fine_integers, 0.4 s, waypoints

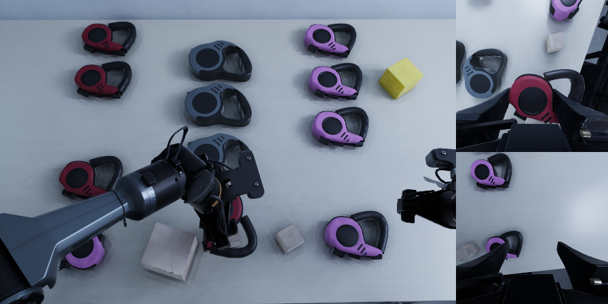R 206 -373 130, 25 -1 -97, -9 -100 -1, 98. L 210 1 114, 5 -24 -97, -97 -25 1, 75. Camera 1 5 851, 40 -2 -92, 0 -100 2
20619,-37283,12995,-31109,1474,-4034,9847,20964,110,11350,23493,-18161,2724,7546

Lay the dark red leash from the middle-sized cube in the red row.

20622,-37299,12999,-31119,1463,-4013,9980,31210,7226,11871,27356,-12553,3651,3474
